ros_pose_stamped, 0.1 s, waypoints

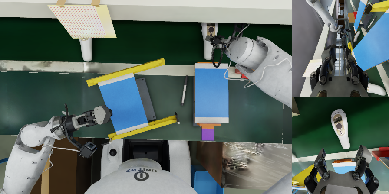R 544 -295 131, 44 10 -90, -27 -94 -23, 99. L 261 123 261, 28 -96 0, 0 0 -100, 26. Camera 298 -12 962, 3 1 -100, 0 -100 -1
right_pose: {position: {x: 0.5444, y: -0.2954, z: 0.1306}, orientation: {x: -0.961, y: 0.158, z: -0.213, w: 0.085}}
right_gripper: {position: 0.0994}
left_pose: {position: {x: 0.2607, y: 0.1225, z: 0.2607}, orientation: {x: -0.102, y: 0.699, z: -0.701, w: 0.099}}
left_gripper: {position: 0.0261}

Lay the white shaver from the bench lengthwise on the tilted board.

right_pose: {position: {x: 0.6011, y: -0.2902, z: 0.0915}, orientation: {x: -0.968, y: 0.045, z: -0.246, w: 0.006}}
right_gripper: {position: 0.0999}
left_pose: {position: {x: 0.2602, y: 0.1214, z: 0.2612}, orientation: {x: -0.103, y: 0.699, z: -0.701, w: 0.099}}
left_gripper: {position: 0.0270}
